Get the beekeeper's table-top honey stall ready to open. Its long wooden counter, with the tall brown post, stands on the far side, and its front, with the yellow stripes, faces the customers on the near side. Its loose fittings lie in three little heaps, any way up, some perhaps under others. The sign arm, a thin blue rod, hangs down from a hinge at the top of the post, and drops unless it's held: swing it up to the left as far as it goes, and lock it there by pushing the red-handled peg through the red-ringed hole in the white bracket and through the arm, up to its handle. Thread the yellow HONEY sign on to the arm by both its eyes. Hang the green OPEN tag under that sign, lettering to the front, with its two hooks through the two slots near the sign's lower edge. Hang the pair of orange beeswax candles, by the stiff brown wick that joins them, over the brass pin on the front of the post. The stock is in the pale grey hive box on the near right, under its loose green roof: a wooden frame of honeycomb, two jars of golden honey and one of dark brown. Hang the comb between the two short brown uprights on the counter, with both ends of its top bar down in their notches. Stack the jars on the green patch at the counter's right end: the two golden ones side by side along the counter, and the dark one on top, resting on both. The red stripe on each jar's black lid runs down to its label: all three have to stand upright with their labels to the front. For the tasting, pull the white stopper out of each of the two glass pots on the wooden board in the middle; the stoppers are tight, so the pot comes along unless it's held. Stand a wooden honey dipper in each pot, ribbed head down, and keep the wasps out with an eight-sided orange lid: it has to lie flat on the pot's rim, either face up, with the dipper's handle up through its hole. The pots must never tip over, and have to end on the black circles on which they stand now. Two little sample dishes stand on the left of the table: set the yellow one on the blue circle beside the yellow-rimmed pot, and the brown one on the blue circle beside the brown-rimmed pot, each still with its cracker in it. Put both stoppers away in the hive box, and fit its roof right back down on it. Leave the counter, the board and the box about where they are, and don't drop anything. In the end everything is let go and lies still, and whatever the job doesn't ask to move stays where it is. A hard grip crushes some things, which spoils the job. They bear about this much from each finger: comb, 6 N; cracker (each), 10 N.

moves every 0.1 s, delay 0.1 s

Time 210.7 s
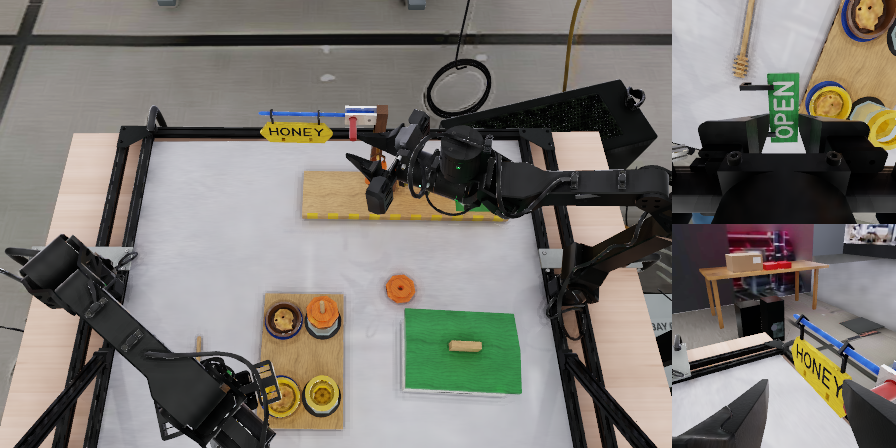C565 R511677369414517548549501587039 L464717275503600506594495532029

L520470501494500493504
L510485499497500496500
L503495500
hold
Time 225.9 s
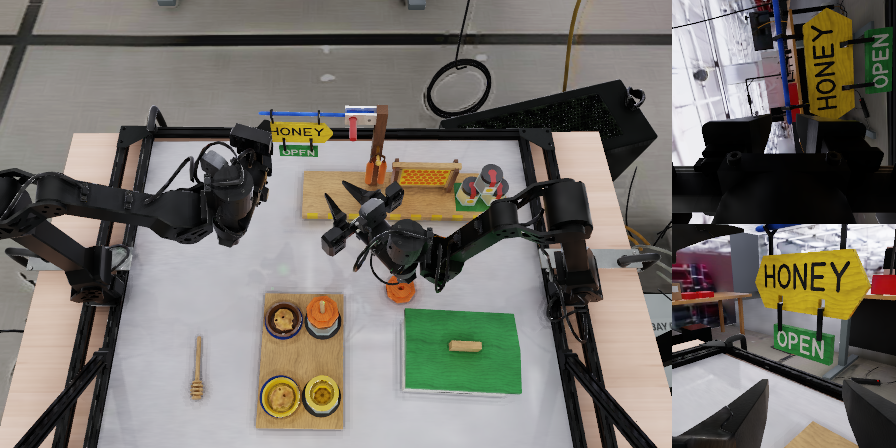C565 R503711369437500577577501563039 L477686382531509595483598496025

L528534465491527513500
L525539459489528515500
L519543453487528517500
L511547447484528518500
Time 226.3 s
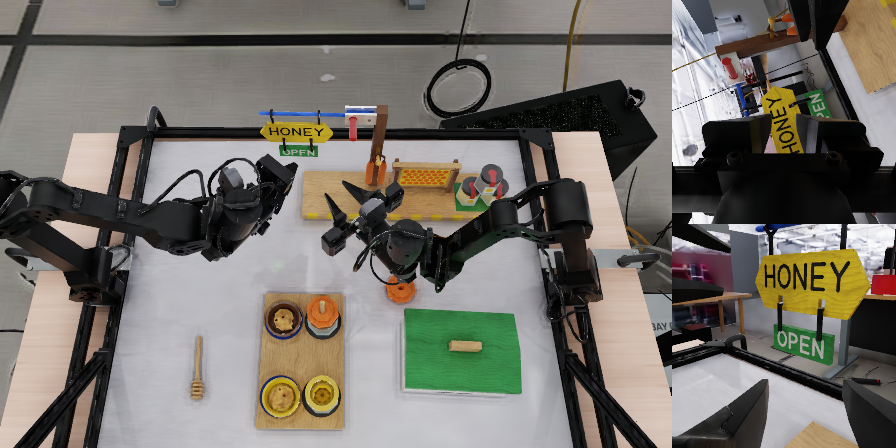C565 R503711369437500577577501563039 L487701366559533574460591492025

L502549443482527519500
L493549440481526520500
L482548439480524521500
L472545440479522522500
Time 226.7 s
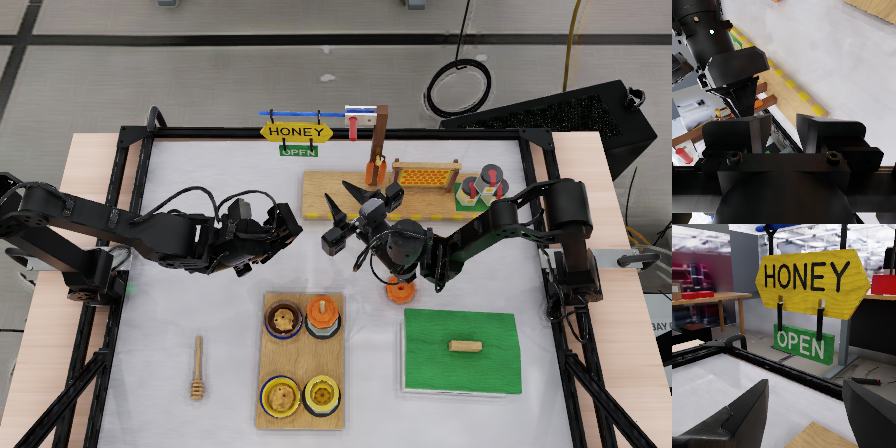C565 R503711369437500577577501563039 L483723339564570532430570487025

L463541442478519523500
L457535445479517523500
L452529449480515523500
L450522455481512522500
